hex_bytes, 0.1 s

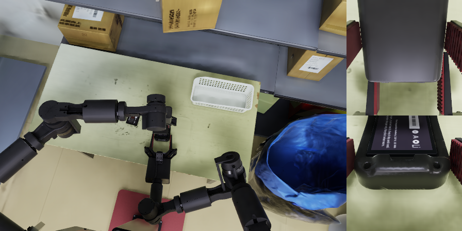R -48 1221 284, 6 39 92, 100 1 -7, 72. L -52 1163 323, 0 100 5, 100 1 -6, 66. Camera 1238, 0 95 30, 100 0 0

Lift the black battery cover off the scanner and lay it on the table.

8008008008008008004888018098027F081580642F
